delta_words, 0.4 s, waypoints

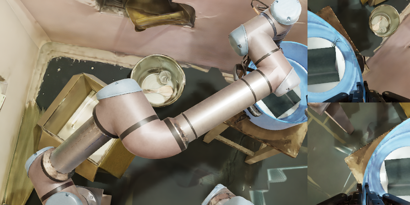R 528 1149 239, 6 99 -11, -50 13 86, 7. L 385 1149 487, 13 99 7, -50 0 86, 5. Camera 1369, 0 97 24, 100 0 0

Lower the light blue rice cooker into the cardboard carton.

R left 106 up 27 away 7 ccw 7 close 6 L left 132 up 27 near 12 ccw 7 close 5
